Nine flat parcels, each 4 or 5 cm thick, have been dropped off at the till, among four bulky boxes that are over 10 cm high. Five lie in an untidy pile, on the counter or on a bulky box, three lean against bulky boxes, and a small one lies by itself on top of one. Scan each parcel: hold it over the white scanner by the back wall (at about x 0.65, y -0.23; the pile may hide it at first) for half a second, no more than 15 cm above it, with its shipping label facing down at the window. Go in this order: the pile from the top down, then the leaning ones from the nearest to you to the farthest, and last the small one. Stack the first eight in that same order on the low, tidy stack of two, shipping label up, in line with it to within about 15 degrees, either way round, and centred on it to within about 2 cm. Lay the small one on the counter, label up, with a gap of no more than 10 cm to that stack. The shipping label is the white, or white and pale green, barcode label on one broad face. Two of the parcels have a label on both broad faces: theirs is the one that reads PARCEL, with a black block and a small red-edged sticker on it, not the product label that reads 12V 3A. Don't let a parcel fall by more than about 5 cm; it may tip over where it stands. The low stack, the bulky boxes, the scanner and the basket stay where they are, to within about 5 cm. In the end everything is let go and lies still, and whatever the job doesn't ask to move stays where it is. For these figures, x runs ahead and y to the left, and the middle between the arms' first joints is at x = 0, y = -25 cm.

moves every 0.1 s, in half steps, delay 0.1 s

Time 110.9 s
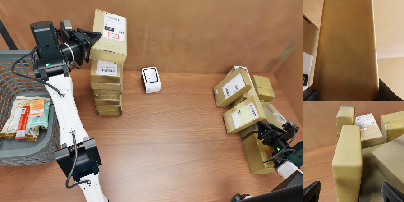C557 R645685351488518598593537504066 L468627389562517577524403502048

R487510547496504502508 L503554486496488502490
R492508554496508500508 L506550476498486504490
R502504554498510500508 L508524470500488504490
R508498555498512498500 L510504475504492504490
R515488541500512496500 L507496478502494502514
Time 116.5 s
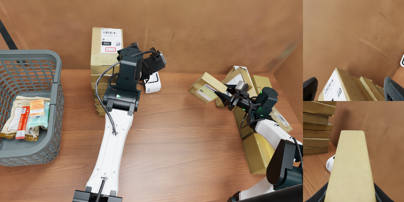C557 R590668381417501555552469580038 L504624380522519596548583472069

R423502515615462451490 L530616478528498592500
R419512515617464458490 L524638477524502566500
R415522516617466462490 L521646479519506545500
R397538519606466471490 L517646485516512525500
R382550522598464476490 L520658493513516515500
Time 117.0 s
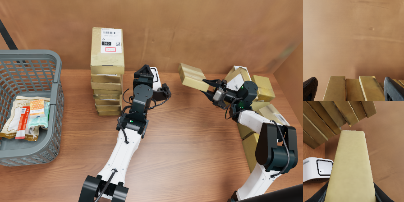C557 R573672388405494532520413544038 L511647378518504598506600495069

R374560528585468484490 L526676506507524510500
R374564532577476487490 L527680512505528510500
R385562537563486492490 L524662530509532515500
R393558541554494498490 L527648544513536517500
R423544543540504501490 L527610544515534517500
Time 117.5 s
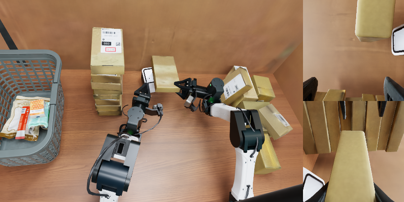C557 R545688395401493508507400503038 L515680382531493595500600508069

R447534541526510502490 L529562544519532515500
R478512531516512501490 L525510524517524509500
R496492524514510501490 L520488507514514505500
R505482518514508501490 L514484497508508501500
R505482514512506501490 L508484499506504500500
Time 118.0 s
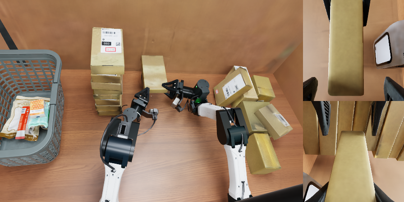C557 R535695400401492507507400494038 L517693389545490589494599514069

R505488510508506501490 L506488498
R505490510508506501490 L504488498
R505492508506504500490 L504490500
R506492506506504500490 L504492500
R504494504 L502494500
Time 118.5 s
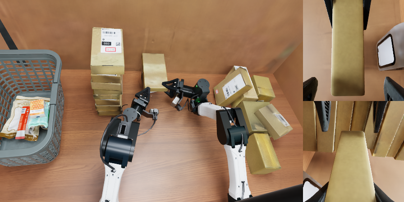C557 R535694401401492509507401490038 L518692389546488588494598516069

R502496502
R502496500
R502496500
R500496498
R500496498
R500496498
R500496498
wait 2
L493494514498498498500
L486490529
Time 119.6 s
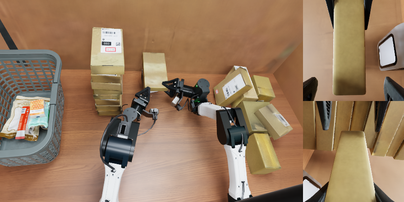C557 R535694401401492510507401489038 L518691389546488588494598517069

L497488542
L503492548
L509504549
L513514545494498500500
L508520529494498500500
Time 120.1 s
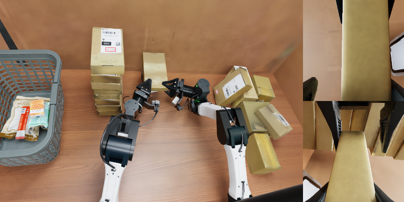C557 R535694401401492510507401489038 L519687397546486587494598519069

L501518516494496500500
L502520506494498500500
L502520504494498500500
L502520504494498500500
L502520504494498500500
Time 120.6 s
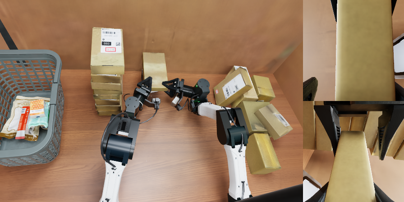C557 R535694401401492510507401489038 L519687400546486587494598518069

L500518504494498500500
L500510502
hold
hold
hold
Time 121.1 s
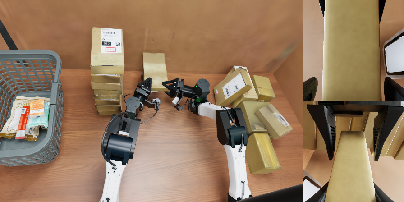C557 R535694401401492510507401489038 L520689400546488588494599516069

hold
hold
L500500502500500500486
L500500502500500500486
L502500504500500500476
L502502504500500500482
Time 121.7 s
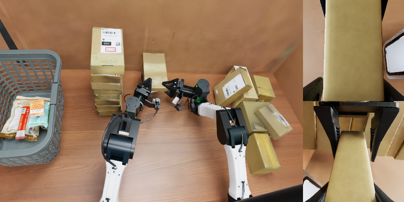C557 R535694401401492510507401489038 L520689400546488588495599516051

L502500504500500500473
L502496504502500500481
L502496502502500500463
L500496500502500500463
R502500500500498500514 L498496498502500500463
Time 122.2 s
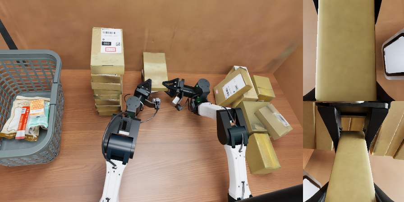C557 R536694401401492510507401489038 L520690401546489588494599515038

R504500500500498500505 L498498494
R504500498500498500521 L498498496
R502506498498498500513 L498494494
R518510495496498498519 L498494494
R537516492496498498512 L498492494
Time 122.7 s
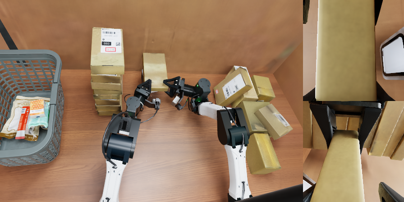C557 R536692401401491510508401487062 L520690401546489588495599514038

R571520487490500497507 L498492494
R597530486482500497500 L496492494
R621518488448512497500 L497472484496496500490
R629504486418520497500 L500452472490494499490
R634482481408532502506 L501404460486492493490
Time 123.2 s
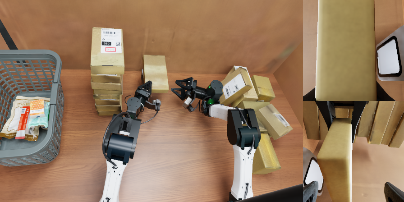C557 R553692400402495518505400500071 L520694399545495589494600508038

R637462483414540504506 L505342452493490484490
R641466487417548507506 L503312452492488465490
R645474493422556505500 L497322454487484453490
R647482496428560505500 L489350457476480432490
R647482496436562504500 L485372461467476416490
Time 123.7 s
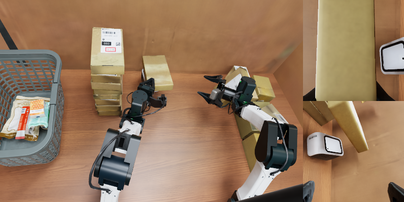C557 R583679394412512546515415551079 L521676391540509591506599488038

R648484498442564502506 L482372467469470398490
R652478500446566500506 L482354475475462386490
R656468506448570503505 L479330485488456375490
R660464506448574505500 L475320488496452369490
R646480508442578522500 L469324490505452366490
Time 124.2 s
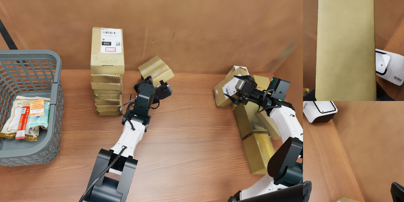C557 R613671389438535570542440568086 L518665386526519595561573469038

R632498509438580536500 L467334490511452366490
R608520511432580554500 L463336488519454367490
R591536518434582566500 L457336485527454365490
R576566527433582576500 L449330483535458366490
R566584528431582582500 L441328478541460366490
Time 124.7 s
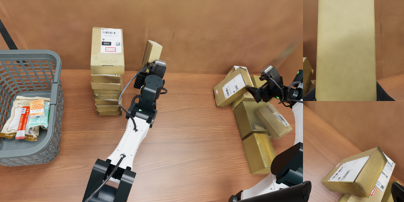C557 R633663388465552578582476552086 L513647386503507600600508496038

R552586531434580584500 L433332476547464367490
R542582535439580582500 L428336471551466367490
R521584541454558563500 L420348469553468367490
R507588547469538542500 L412356466553468367490
R500578534478520527500 L404370464551466369490
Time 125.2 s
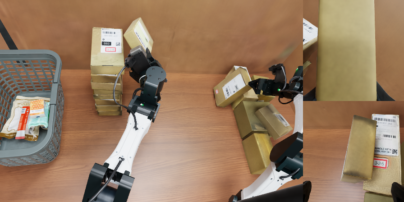C557 R640670392474564573596525512086 L504631386478494597576436513038

R498564524483512517500 L392382463547462371490
R495556518485506513500 L392400465539460388490
R497552518487502511500 L402416468534460404490
R497552516489500509500 L421442477523464431490
R497552516489500509500 L439466486509468452490
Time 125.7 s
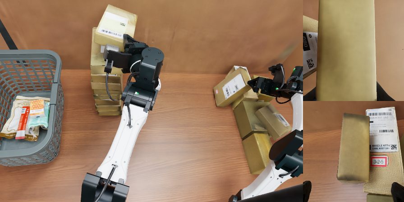C557 R641673394476565572595530504086 L489617381451504587517402514038

R495548512489500509500 L458480491502476472490
R495534510493500508500 L468480492501482484490
R496514506 L475474490507486490490
R498498502 L479468489508490495490
R498494502 L481470489510492497490
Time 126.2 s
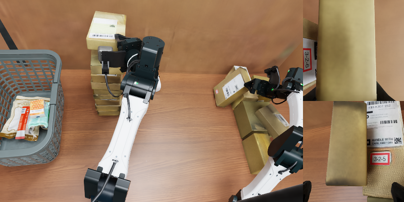C557 R641679396474568569594534502086 L484618381443515581502402520038

R498496502 L483472491508494499490
L483474491508494499490
L483474491508494499490
L487474491506496498490
L492478493506498498490
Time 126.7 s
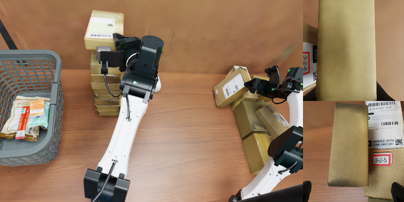C557 R640679396474567569594535502086 L483617381441514580501402518038

L496486496
hold
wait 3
R493514510500500498500 L504520500
R489526519502502496500 L510540503
R482544523 L512566503
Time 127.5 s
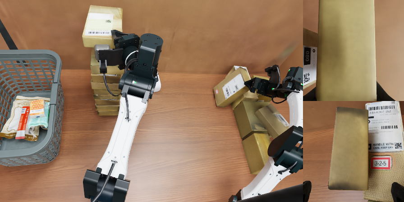C557 R640678398474565572594533504086 L482615381441511580499401514038

R479564519494506500500 L516574501492502501490
R485566517494508498500 L512556495494502502490
R489568515492510497500 L509536489
R498556506490510499500 L507514482500502500514
R504544496488508499500 L507504482
